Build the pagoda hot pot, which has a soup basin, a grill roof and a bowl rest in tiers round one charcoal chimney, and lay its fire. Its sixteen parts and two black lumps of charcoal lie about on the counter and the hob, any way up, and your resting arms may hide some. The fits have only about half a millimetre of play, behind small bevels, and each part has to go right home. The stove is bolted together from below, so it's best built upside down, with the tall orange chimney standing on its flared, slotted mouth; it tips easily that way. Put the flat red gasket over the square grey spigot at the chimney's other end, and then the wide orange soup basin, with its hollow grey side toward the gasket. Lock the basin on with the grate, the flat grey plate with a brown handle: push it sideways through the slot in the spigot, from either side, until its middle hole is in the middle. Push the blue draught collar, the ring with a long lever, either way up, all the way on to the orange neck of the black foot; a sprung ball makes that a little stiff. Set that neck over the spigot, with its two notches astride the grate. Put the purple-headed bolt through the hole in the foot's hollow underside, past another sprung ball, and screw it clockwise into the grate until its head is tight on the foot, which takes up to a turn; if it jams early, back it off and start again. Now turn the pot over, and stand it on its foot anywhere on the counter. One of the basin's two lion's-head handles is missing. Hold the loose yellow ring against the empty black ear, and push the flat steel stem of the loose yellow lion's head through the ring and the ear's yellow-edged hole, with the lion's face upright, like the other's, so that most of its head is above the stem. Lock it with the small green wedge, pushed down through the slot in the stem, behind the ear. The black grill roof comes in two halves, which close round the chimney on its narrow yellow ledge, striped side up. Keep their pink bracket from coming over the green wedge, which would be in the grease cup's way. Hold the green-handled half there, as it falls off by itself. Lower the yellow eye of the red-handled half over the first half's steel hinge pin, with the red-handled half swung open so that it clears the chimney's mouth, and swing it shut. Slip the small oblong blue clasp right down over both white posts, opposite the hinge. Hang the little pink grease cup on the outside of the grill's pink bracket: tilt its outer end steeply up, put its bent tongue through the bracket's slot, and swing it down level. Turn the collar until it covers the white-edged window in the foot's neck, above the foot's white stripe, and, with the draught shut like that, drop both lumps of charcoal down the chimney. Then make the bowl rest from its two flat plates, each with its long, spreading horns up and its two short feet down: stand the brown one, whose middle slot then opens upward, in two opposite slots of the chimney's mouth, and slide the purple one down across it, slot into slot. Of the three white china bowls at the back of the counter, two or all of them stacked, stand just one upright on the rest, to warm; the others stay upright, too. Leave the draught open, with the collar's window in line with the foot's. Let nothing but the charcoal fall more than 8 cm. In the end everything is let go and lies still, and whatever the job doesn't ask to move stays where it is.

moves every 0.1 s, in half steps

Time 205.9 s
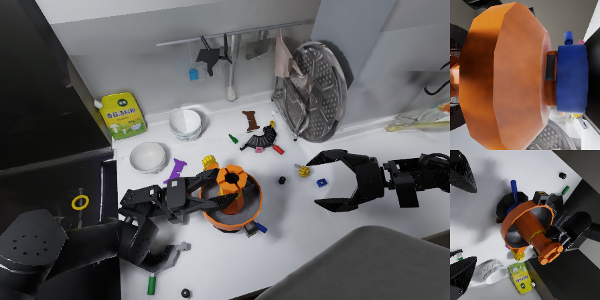C556 R551647321416552516475437573092e657586250 L509642318598481511489502599046e423603260

L503482507
L503486505
L503492505
L501494502
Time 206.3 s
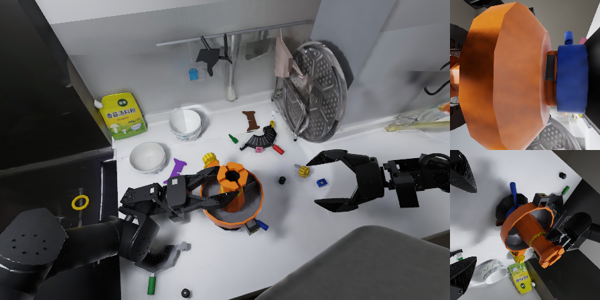C556 R551647321416552516475437573092e657586250 L509641319597480511489501599046e423603260

hold
hold
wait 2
L500508500
L500514500
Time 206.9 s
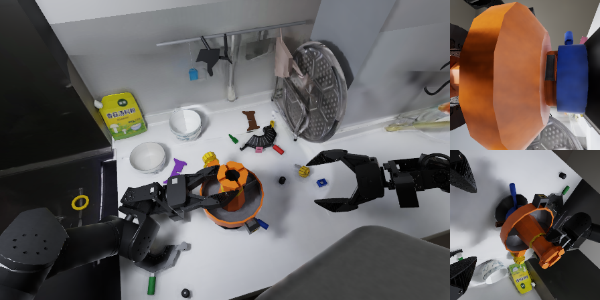C556 R551647321416552516475437573092e657586250 L509641320597479511489500599046e423603260

L500520500
L500520498
L500518500
L500516498
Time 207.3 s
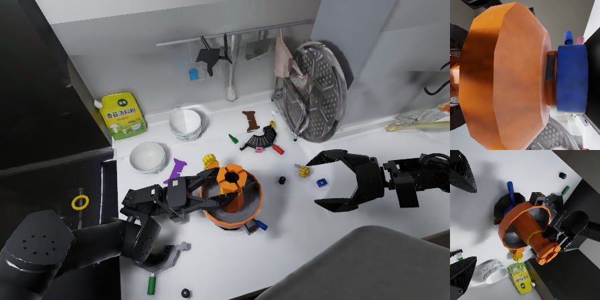C556 R551647321416552516475437573092e657586250 L509644320597479511489501599046e424605260

L500512498
L500510498
L502510499
L502512499
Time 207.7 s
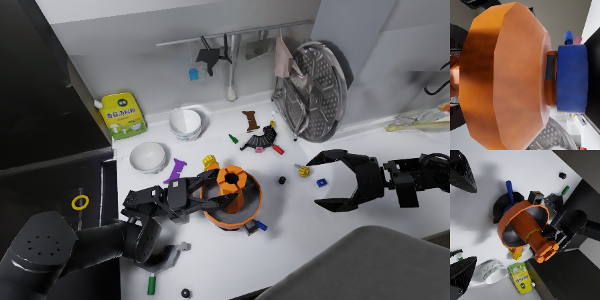C556 R551647321416552516475437573092e657586250 L509646320597479511488501599046e425607260

L500512498
L500512498
L500508498
L503508497
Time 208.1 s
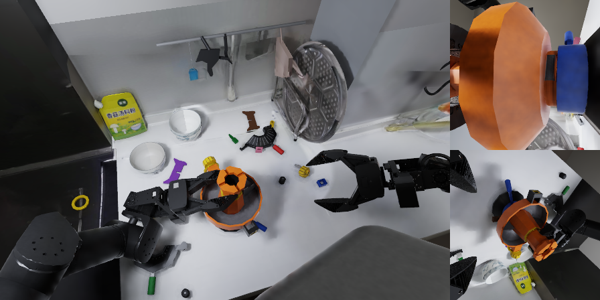C556 R551647321416552516475437573092e657586250 L509647320597479511489501599046e425608260

L500510498
L500512498
L500512498
L502508499
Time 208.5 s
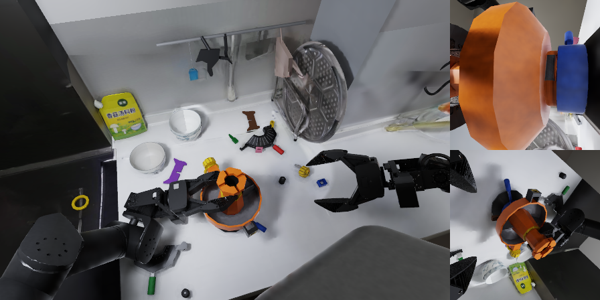C556 R551647321416552516475437573092e657586250 L509648320597479511488501599046e426609260

L502508499
L500510498
L501512496
L501508496
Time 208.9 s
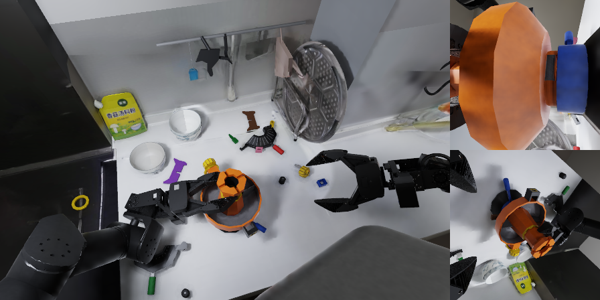C556 R551647321416552516475437573092e657586250 L509650320597479511488501599046e427610260

L502504499
L502504499
L500504498
L500504498
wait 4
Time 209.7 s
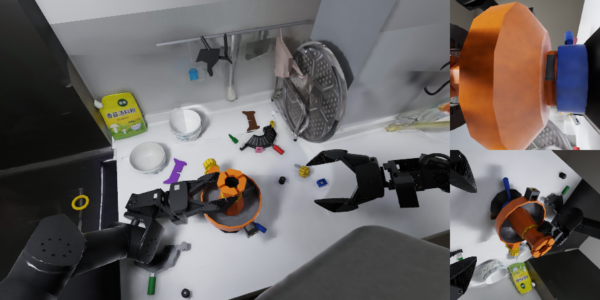C556 R551647321416552516475437573092e657586250 L509650320597479511489500599046e427611260

L500502498500500500526
L500502498500500500526
L500502498500500500523
L499508496498500501511
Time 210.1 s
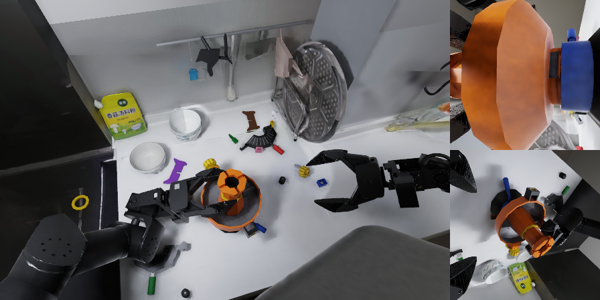C556 R551647321416552516475437573092e657586250 L509649320597478511488500599069e427611260

L499508496
L499506498
hold
hold
L488502499
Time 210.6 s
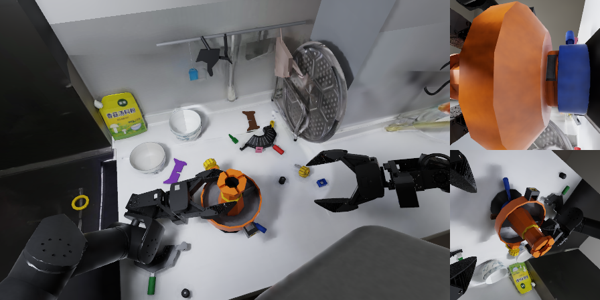C556 R551647321416552516475437573092e657586250 L509650319597479511489500599070e427611260

L476500496
L472498497
L473496500
L484494500
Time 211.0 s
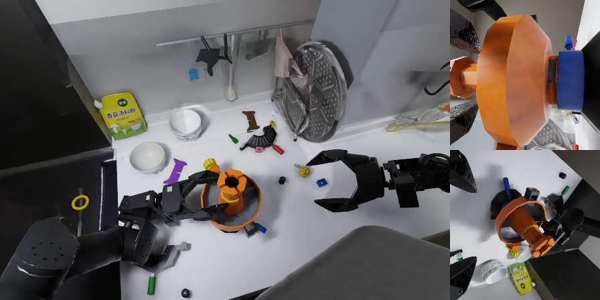C556 R551647321416552516475437573092e657586250 L504650319597479512488501599070e424610258

L485492501
L484490500
L484488500
L485488501
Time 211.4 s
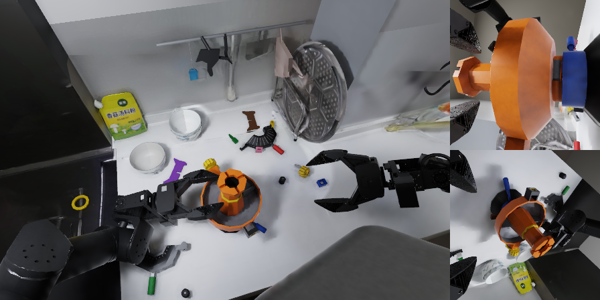C556 R551647321416552516475437573092e657586250 L501649319597479512488501599070e423609257

L488490499
L490490500
L490490500
L490492500
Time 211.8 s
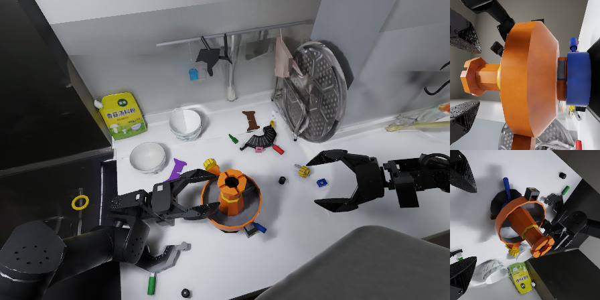C556 R551647321416552516475437573092e657586250 L498647318597479512488501599070e421608256

L492494500
L494492501e492504490
L494492501e491504488
L491492502
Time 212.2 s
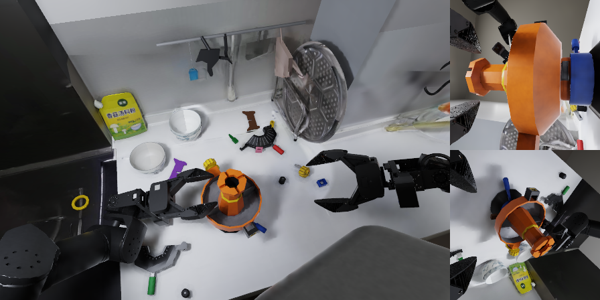C556 R551647321416552516475437573092e657586250 L497646318597479511489500599070e420608255

L492496500
L494496499
L494494499
L494492499
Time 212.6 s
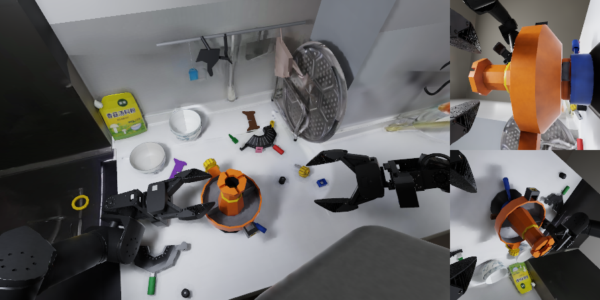C556 R551647321416552516475437573092e657586250 L496646318597479512488501599070e419608254

L494492501
L494494501
L494494501
L496494501
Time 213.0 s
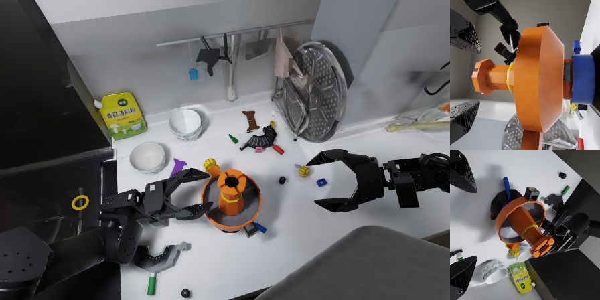C556 R551647321416552516475437573092e657586250 L494645318597479512488501599070e418607254

L498494501
L500496500
hold
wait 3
R501502502496514491460
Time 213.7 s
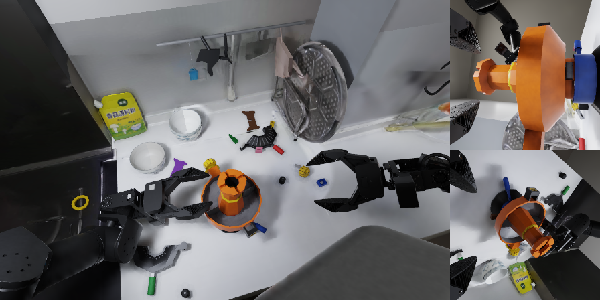C556 R552648322417553518476438575090e657586249 L494645318597479512488500599070e418607253

R505506505492526482460
R502502500494526482462
R503506505494526482479
R506512510496528483493
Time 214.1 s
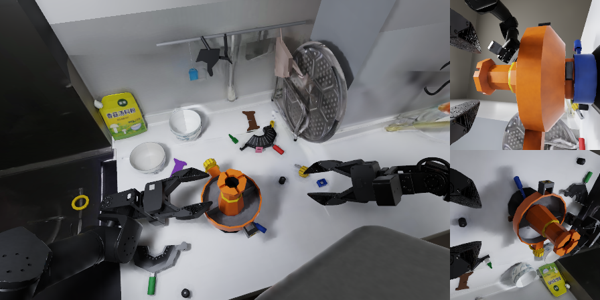C556 R554651324431566530485446582050e658584245 L494645318597479511488500599070e418607253

R507514514498528483500
R509518514498528481500
R507520516498528481500
R506522518500526484500
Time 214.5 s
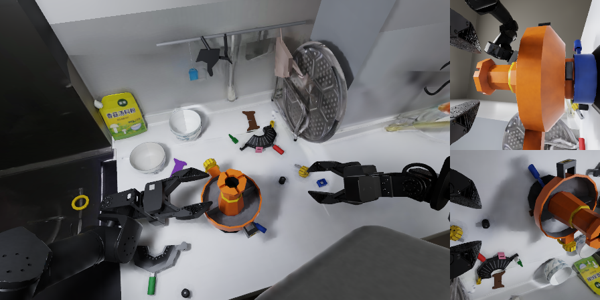C556 R558657328450575543497449586049e656585253 L494645318597479511488500599070e418607253

R508522520500526484500
R511526521500528482500
R507524522502528482500
R509526525504528482500
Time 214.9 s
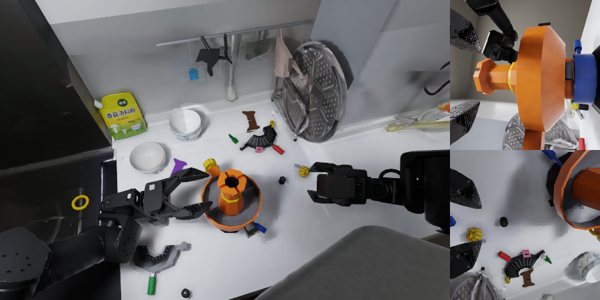C556 R562663332471580552510448585049e649587270 L494645318597479511488500599070e418607253

R511526531504530482500
R512530529504530484500
R512534529503530486500
R514538528503530486500
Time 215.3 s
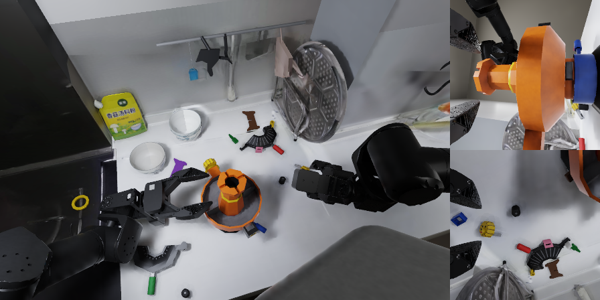C556 R565669338493580559523443579049e637590287 L494645318597479511488500599070e418607253

R512536526503528488500
R510530517502520490500
R509524512502516492500
R506520510501512496500e477496517
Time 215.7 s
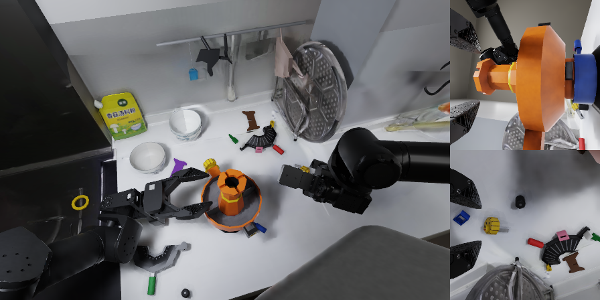C556 R566675342507579561531440574049e629594293 L494645318597479511488500599070e418607253

R504518509501510496500e482492514
R505510512501508496500
R504510509503506497500
R504508509503508497500
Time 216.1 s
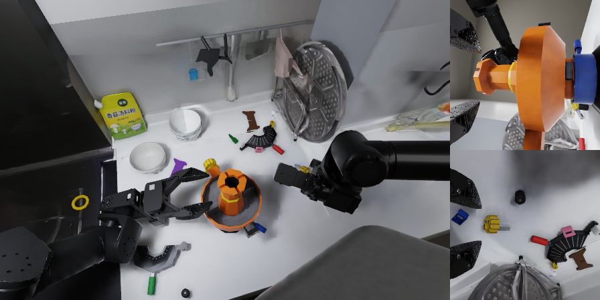C556 R567677344512578562534438571049e626594295 L494645318597479511488500599070e418607253

R503512505500506498500
R503510507500506498500
R503508505
R500504500
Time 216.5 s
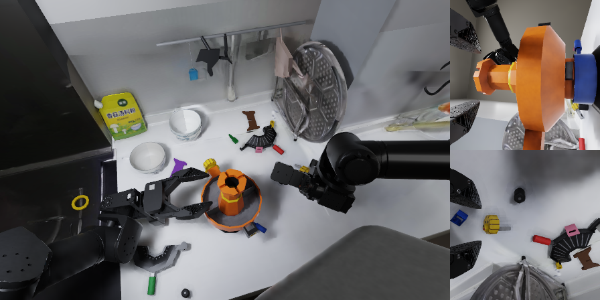C556 R568678345515577562535438570049e624594297 L494645318597479511488500599070e418607253

Re497490503
Re497490503
hold
hold
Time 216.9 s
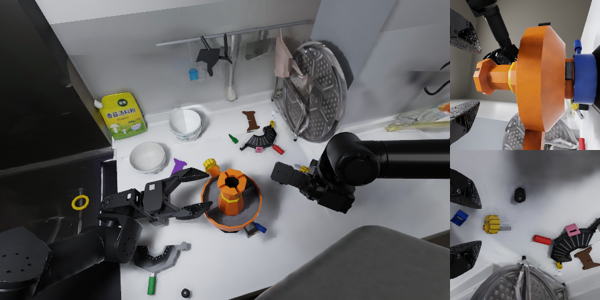C556 R568678345515577562535437570049e624594297 L494645318597479511488500599070e418607253

hold
hold
R503518513
R504532526
R508526520
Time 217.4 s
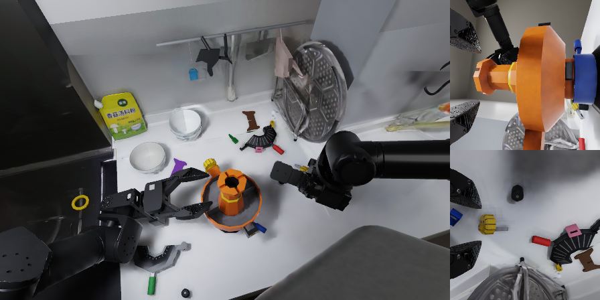C556 R568682348515577562535438570049e623595297 L494645318597479511488500599070e418607253

R507522514
R505520515
R507522514
R505518512
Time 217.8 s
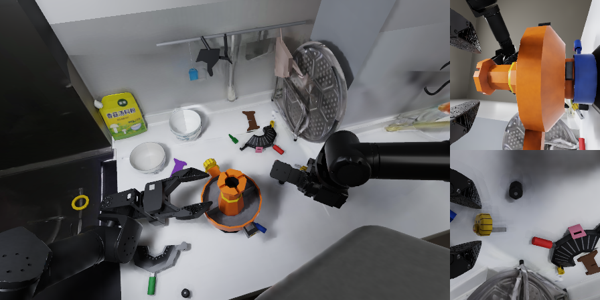C556 R569686351515577562535438570049e623596297 L494645318597479511488500599070e418607253

R504514509
R502512509
R502510509
R504510507
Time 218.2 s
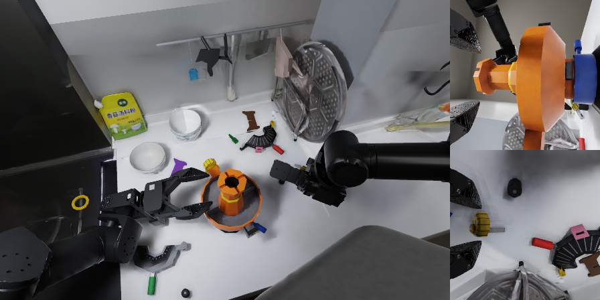C556 R569688353515577562535438570049e622597297 L494645318597479511488500599070e418607253

R504510509
R503510507
R501506502500502500460
R502502500500502500460
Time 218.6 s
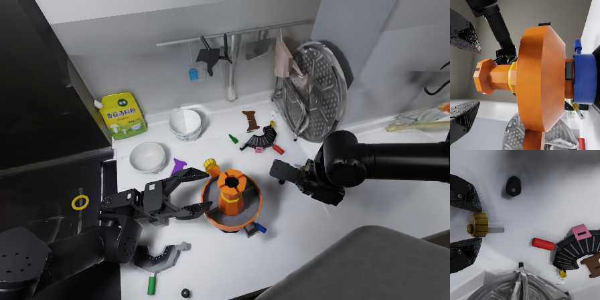C556 R570689354515577561535438570039e622597298 L494645318597479511488500599070e418607253

R502500500500500500461
R500502500500500500464
R500502500500500500464
R500502500500500500464
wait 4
R500476500
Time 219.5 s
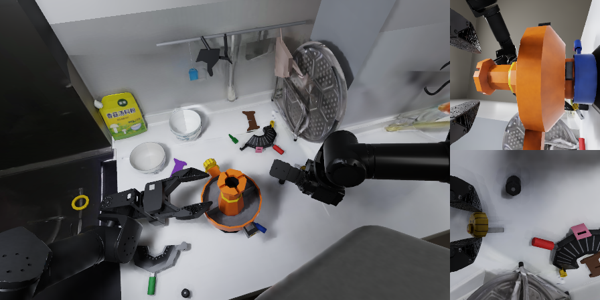C556 R570689353515578561535438570037e622597298 L494645318597479511488500599070e418607253

R500450500
R501432506
R498430510
R498456508
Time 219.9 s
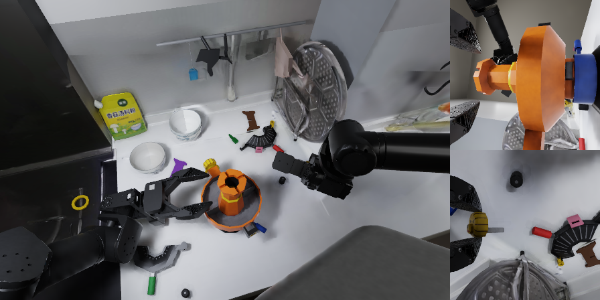C556 R570679353515578561535438570037e623592297 L494645318597479511488500599070e418607253

R498480508
R501494502
R502496500
R501496502
R501496502
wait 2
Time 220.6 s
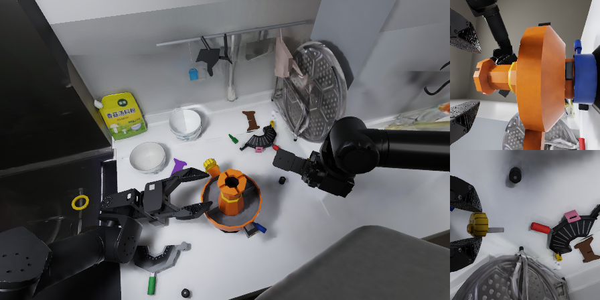C556 R570677354515578561535438570038e624591297 L494645318597479511488500599070e418607253

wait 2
R495486497496504516490
R490472491491510531490
R480442487491512537490
R469422476491512537490
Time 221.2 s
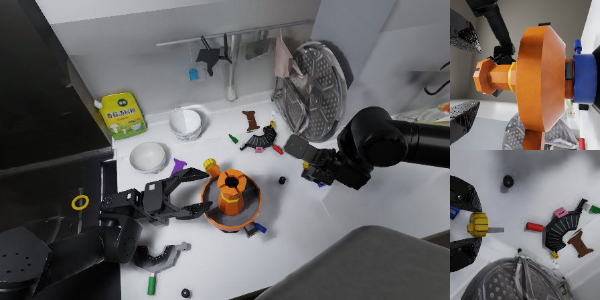C556 R567670350502584555552452571038e632588292 L494645318597479511488500599070e418607253

R458408468492510535490
R453402462492510533490
R446402459493508531490
R444406458493508531490
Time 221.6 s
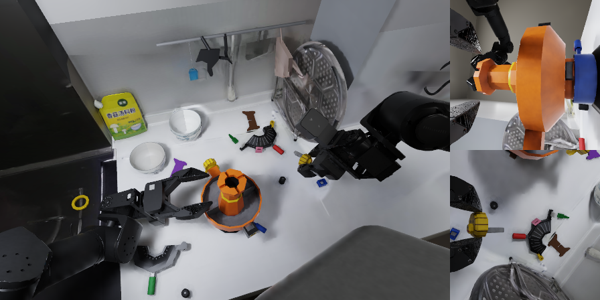C556 R556651341486586549566472570038e637582286 L494645318597479511488500599070e418607253

R442412451493508531490
R441416447493508529490
R436422442493506529490
R432428441493504531490
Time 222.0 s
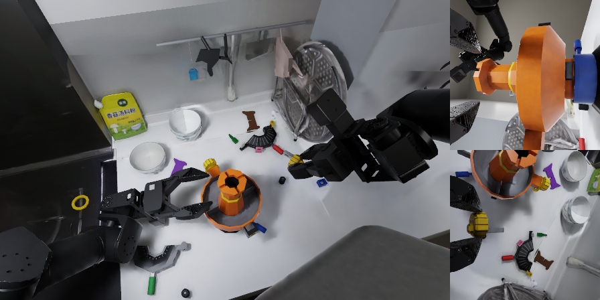C556 R543634329469584544574492567038e640579283 L494645318597479511488500599070e418607253

R441446447492504527490
R451460454493502523490
R455466456493502521490
R470476470495502513490
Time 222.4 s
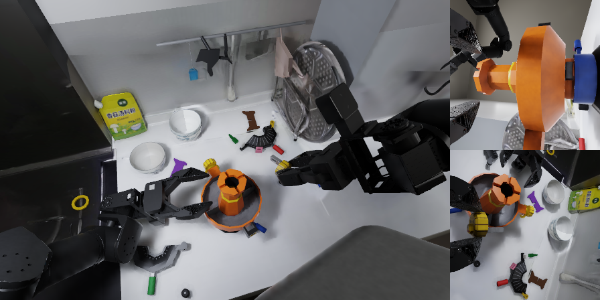C556 R533626319456580541575508566038e642578281 L494645318597479511488500599070e418607253

R467482467494500515490
R454478460493502521490
R450478449493500523490
R469490466495500513490
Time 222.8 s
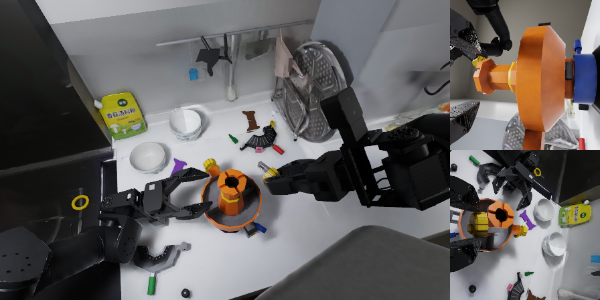C556 R524621312446575538574520565038e642579280 L494645318597479511488500599070e418607253

R469494468492500515490
R454492458490500524490
R456494453492498525490
R456500453490498524490
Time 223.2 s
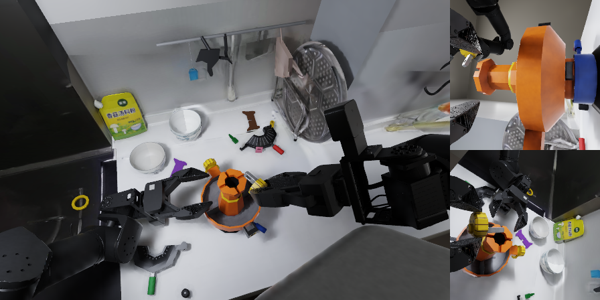C556 R515619304434567534569536563038e643581279 L494645318597479511488500599070e418607253

R450504449487498528490
R463508456489498520490
R465516457489496522490
R453514454488496532490
